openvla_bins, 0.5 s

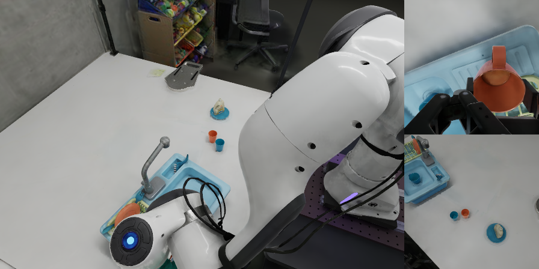R -105 322 667, 1 47 88, -89 41 -21, 57. Camera 884, 0 -65 -76

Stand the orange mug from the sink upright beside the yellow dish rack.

128 135 138 128 128 128 49
